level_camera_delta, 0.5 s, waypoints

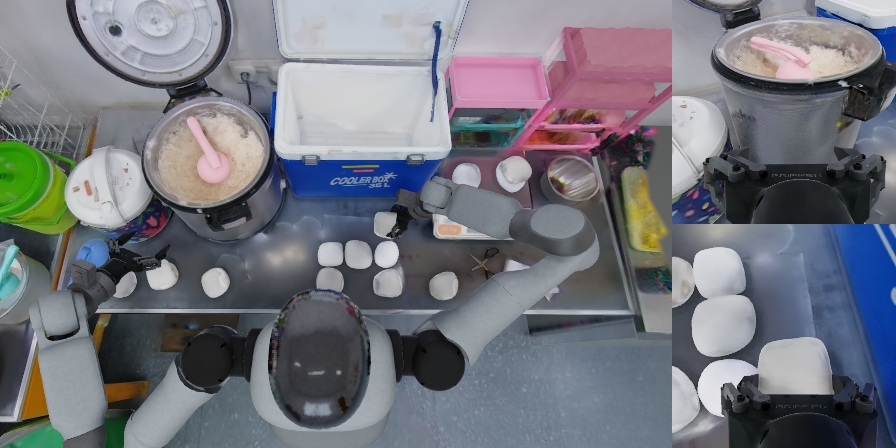R 191 1244 436, -33 94 6, 18 0 98, 83. L -483 1023 318, 29 57 76, 93 2 -37, 102. Camera 1308, 1 94 33, 100 -1 0

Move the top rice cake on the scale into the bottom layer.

R500500502501500500496 L500500500500500500501
